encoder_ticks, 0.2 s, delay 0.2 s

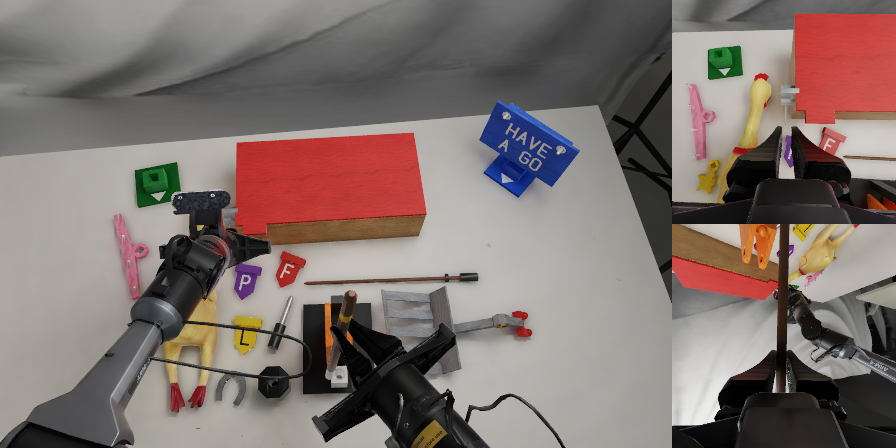R joints 75 72 -61 -67 43 -97, 224 7 344, 78 49 -37, -50 86 8, 12. L joints -19 109 -73 18 30 -31, 448 183 119, 54 -1 -84, -3 -100 0, 12. Camera 94 30 899, 43 -4 -90, -9 -100 0
2899,2869,1360,1287,2541,943,12,1834,3283,1220,2251,2392,1692,12

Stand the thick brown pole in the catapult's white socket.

2915,2881,1385,1256,2557,950,0,1834,3283,1220,2251,2392,1692,12
